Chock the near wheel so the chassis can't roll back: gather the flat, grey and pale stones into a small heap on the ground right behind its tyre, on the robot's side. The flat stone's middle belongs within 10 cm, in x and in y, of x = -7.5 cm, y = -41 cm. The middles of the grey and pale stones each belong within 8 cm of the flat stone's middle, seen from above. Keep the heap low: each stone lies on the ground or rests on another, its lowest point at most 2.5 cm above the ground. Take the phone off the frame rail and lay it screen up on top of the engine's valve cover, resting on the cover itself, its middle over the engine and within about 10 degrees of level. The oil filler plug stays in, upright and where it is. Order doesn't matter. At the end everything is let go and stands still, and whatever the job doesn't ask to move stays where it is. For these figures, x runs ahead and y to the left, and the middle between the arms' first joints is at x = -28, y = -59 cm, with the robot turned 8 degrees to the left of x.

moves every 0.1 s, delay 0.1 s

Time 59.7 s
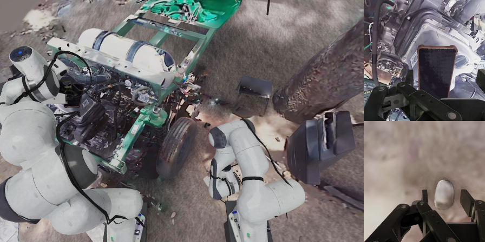C556 R565882360502600491452509587050e559718378 L365700415492596526401494492089e424625291

R501496499
R501496498
R501497498
R501498498
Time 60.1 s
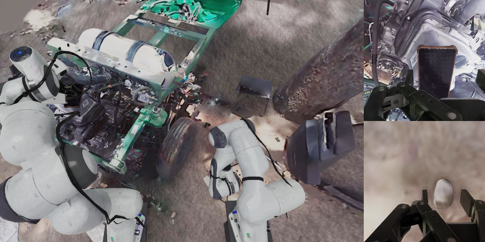C556 R565881360502600491452509587050e559718378 L365700415492596526401494492089e424625291

hold
hold
hold
hold
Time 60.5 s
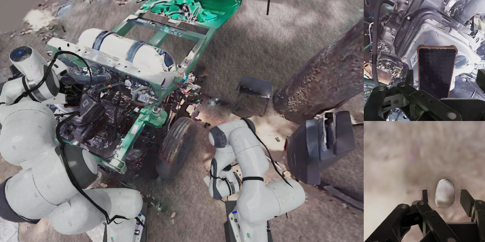C556 R565880359502600490452510587050e559717378 L365700415492596526401494492089e424625291

hold
R501501501501500500460
R501500501501500500460
R501500501501500500460
R500501500500500500464
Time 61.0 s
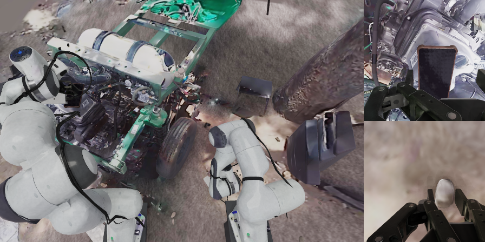C556 R565880359502600491452509587032e559717378 L365700415492596526401494492089e424625291

R500493500500500500472
R500485500500500500472
R492472503502499500472
R484461506503497500490
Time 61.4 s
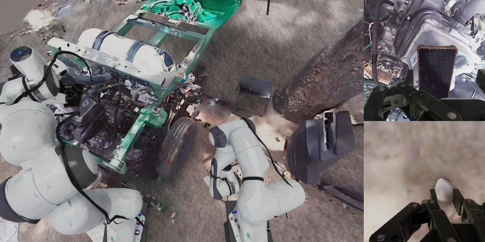C556 R565879359502600491452509587028e559716378 L365700415492596526401494492089e424625291

R463463513505494501490
R445470518508491502490
R426479520510488503490
R416488519512486503490
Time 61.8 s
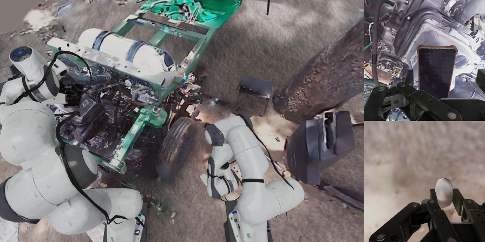C556 R555870364499600497446502584028e551708375 L365700415492596526401494492089e424625291

R416494506510486502490
R420499497509487501490
R425502482506488501490
R428504471505488501490e448504454
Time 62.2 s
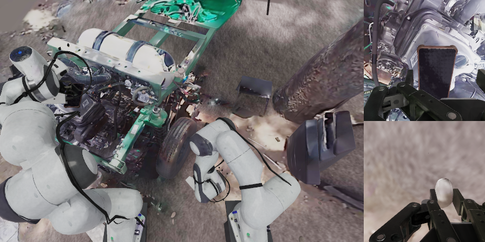C556 R530867363496600505434493575028e533704365 L365700415492596526401494492089e424625291

R425504468504488502490
R420505469505487503490
R413505480507485506490
R409505489509485508490
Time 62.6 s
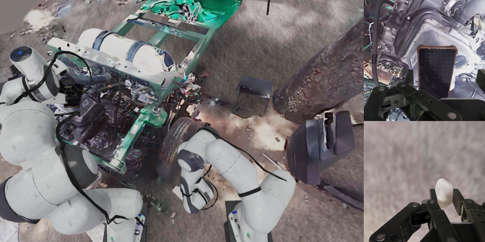C556 R508866352491599508425488565028e518704350 L365700415492596526401494492089e424625291

R410506497510485510490
R413508503511486511490
R427517508509488510490
R440527511509491509490
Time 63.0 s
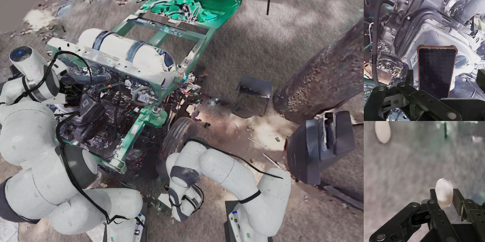C556 R481864348479597513418475551028e510705337 L365700415492596526401494492089e424625291

R460538514507494506490e497549487
R473545514505497503490
R484543513504498502490
R489538510
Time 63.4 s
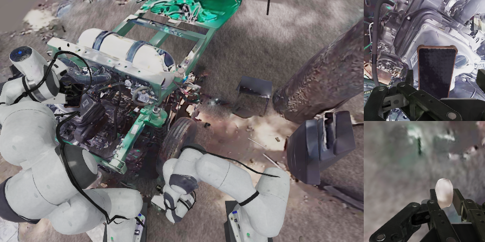C556 R468869349472595517417467545028e508712333 L365700415492596526401494492089e424625291

R492530508
R493524507
R494519506
R495516505
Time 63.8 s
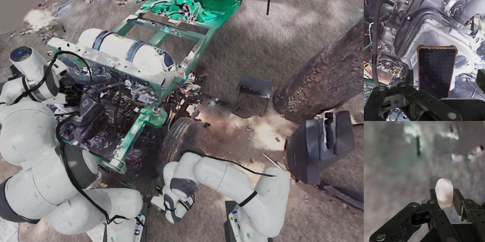C556 R467875351471594518417466545028e509719332 L365700415492596526401494492089e424625291

R497514504
R498513503
R499513503e499511493
R499513503e499511492
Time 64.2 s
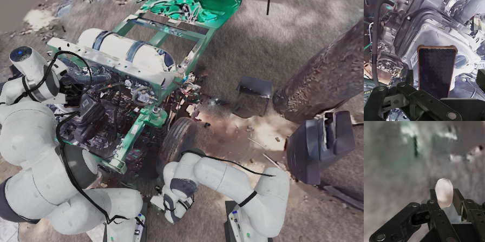C556 R466875351471594518417466544028e509720332 L365700415492596526401494492089e424625291

R499512503
R499509501
R498505499500501500514
R499502500499501500512
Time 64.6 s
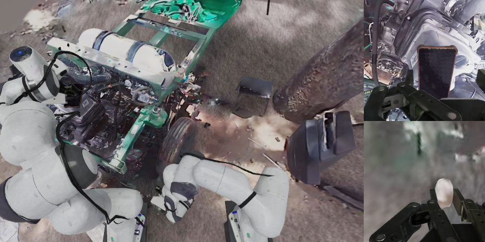C556 R466878352471594518416466543028e509722330 L365700415492596526401494492089e424625291

R499499501499501500512
R499499501499501500508
hold
R501498500
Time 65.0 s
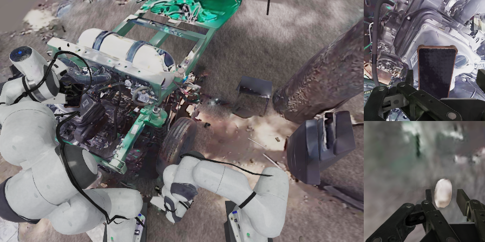C556 R465879352471594518416466543040e509723330 L365700415492596526401494492089e424625291

R502498500
R502498500
R502498500
R502498500
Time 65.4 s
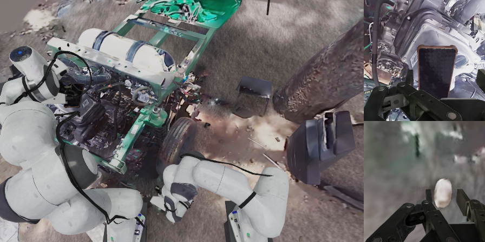C556 R465879352471594518417466543040e509723330 L365700415492596526401494492089e424625291

R502498500
R502498500
R502498500
R502498499
R501498499
R501498498
R501498498
R501498498
R500498499
R499498499
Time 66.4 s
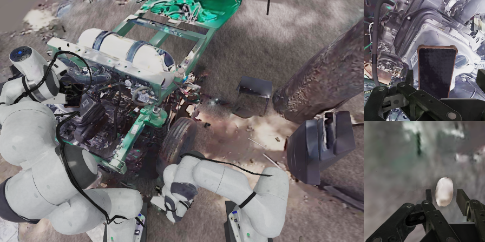C556 R466879352471594518417466544040e509723330 L365700415492596526401494492089e424625291

R499498499
R499498499
hold
hold
hold
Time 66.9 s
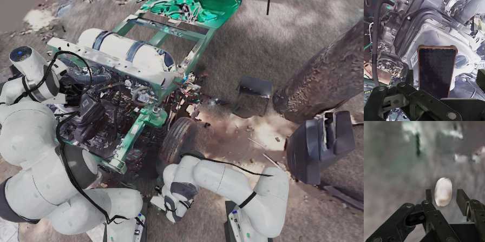C556 R466878352471594518417466544040e509722330 L365700415492596526401494492089e424625291

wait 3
R503493499
R505486498
R518476496499502498500
R529468494499503497500
R552470496496507493500
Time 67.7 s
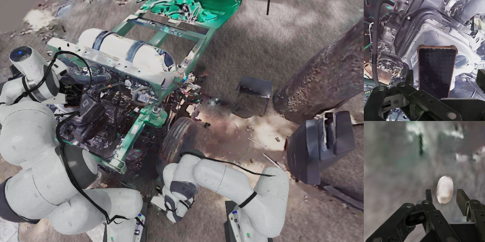C556 R468876351473595517416468544040e508719331 L365700415492596526401494492089e424625291

R569475499495510491500
R584481506493513489500
R591486512493514489500
R591489521494515491500
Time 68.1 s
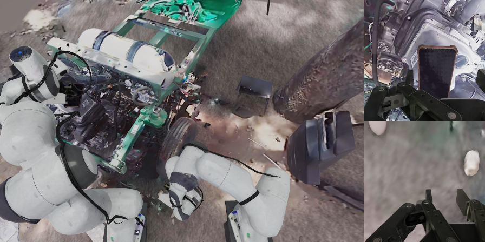C556 R488870351483598514418478553040e510710337 L365700415492596526401494492089e424625291

R588491526494514493500
R584493535496514496500
R581494543498513497500
R579495548499513498500
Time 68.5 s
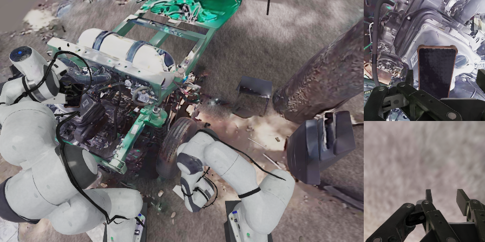C556 R515869358494599509425490566040e520706352 L365700415492596526401494492089e424625291

R577496550499513499500
R576497549499512499500
R577497549499512499500
R577497547497511499500
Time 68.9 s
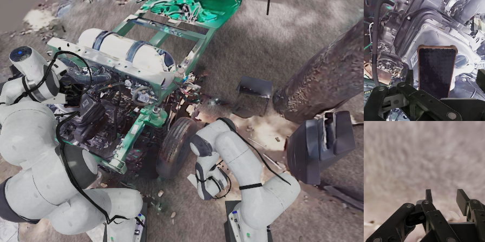C556 R539868372497600507436493576040e538705368 L365700415492596526401494492089e424625291

R576498545496510498500e577488532
R566498541496508498500
R556499539497506499500
R537501532498504500500
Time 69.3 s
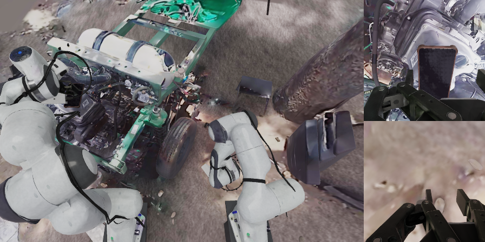C556 R563867382499600501446499584040e559702378 L365700415492596526401494492089e424625291

R525502526
R511504519
R503505515
R498505512
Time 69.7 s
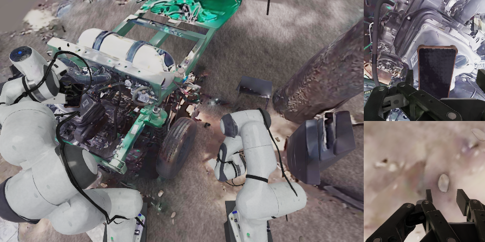C556 R571866387499600499450500587040e571700381 L365700415492596526401494492089e424625291

R498505512501497499500
R498505512501497499500
R499505513501497499500
R499505512
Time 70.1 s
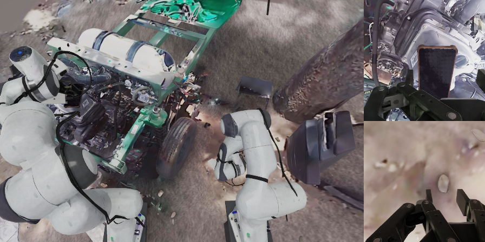C556 R571867387499600499450501586040e571700381 L365700415492596526401494492089e424625291

R500504508
R501504504
R502504500
R502504498
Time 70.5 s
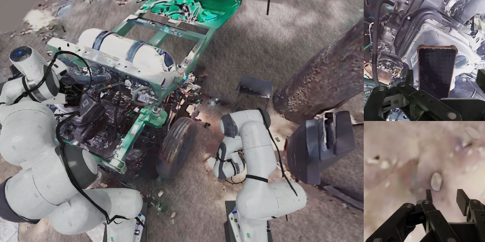C556 R570867390499600499448500585040e570700381 L365700415492596526401494492089e424625291

R503504498
R503503499
R502502500
hold
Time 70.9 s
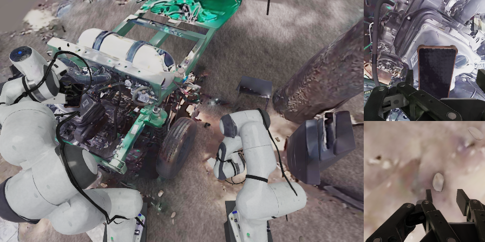C556 R571867389500600499448501585040e570701381 L365700415492596526401494492089e424625291

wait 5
R500508500
R501517499
R501528499
R501537500
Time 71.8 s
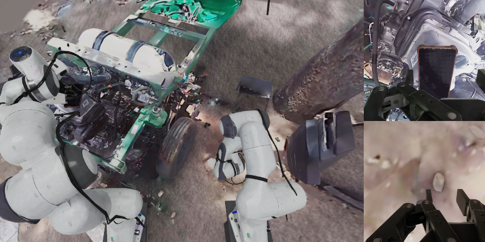C556 R571869389500600499448501585040e570703381 L365700415492596526401494492089e424625291

R500536500
R500531501
R500522502
R499515503
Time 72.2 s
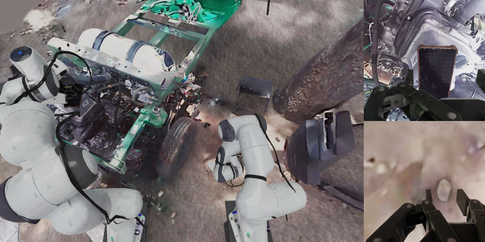C556 R571878389500600499447501585040e570711381 L365700415492596526401494492089e424625291

R499508504
R499505503
R499503502
R500503501
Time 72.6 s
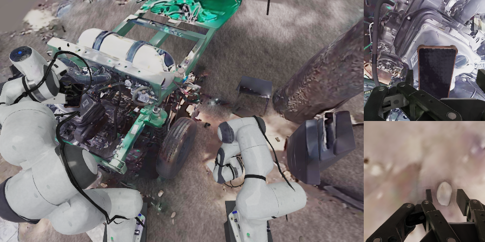C556 R571881389500600500447500585040e570715381 L365700415492596526401494492089e424625291

R500503500
R500503500
R500503500
R500502500
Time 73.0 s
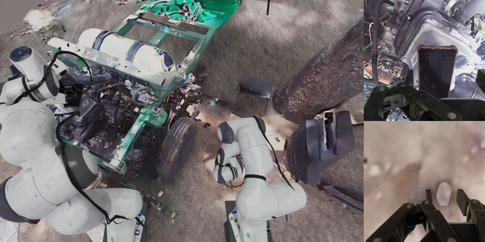C556 R571882389500600500447500585040e570715381 L365700415492596526401494492089e424625291

hold
hold
hold
hold
hold
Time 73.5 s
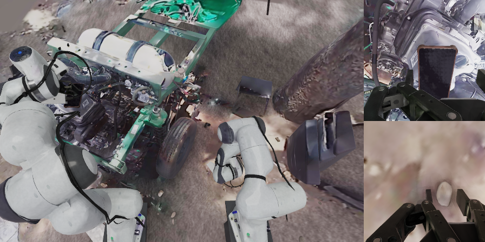C556 R571882390500600500447500585040e570715381 L365700415492596526401494492089e424625291

R498501499
R498501499
R498502499
R498502499
R498502499500501500460
R498503499500501500460
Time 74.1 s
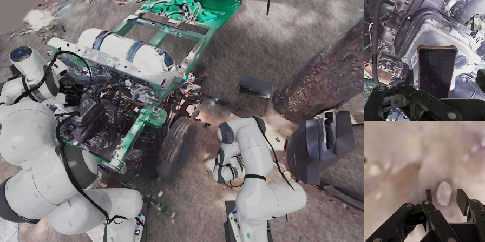C556 R571882390500600500447500585040e570715381 L365700415492596526401494492089e424625291

R498502499500501500460
R500503495499501500475
R501495494498501500479
R501487494498501500479
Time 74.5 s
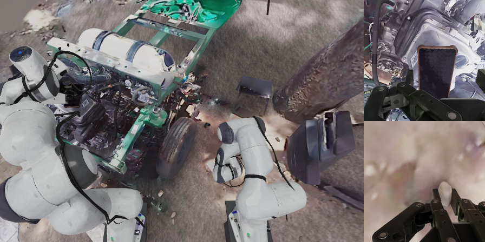C556 R571882391500600501448499585020e570715381 L365700415492596526401494492089e424625291

R497471492499500500479
R492455490
R477452485501497500490
R462453480503494500490
R441461470504490500490
